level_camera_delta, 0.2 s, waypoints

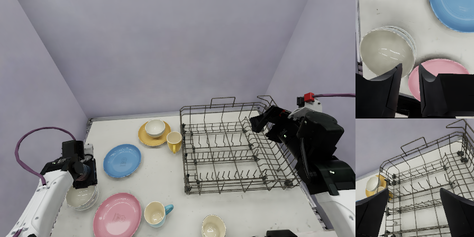R 289 443 390, -2 23 97, 92 38 -7, 88. L -383 681 284, -24 91 35, 94 12 32, 27. Camera 812, -2 73 69, 100 3 0

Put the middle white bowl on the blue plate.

R500500500 L503513500500500500501
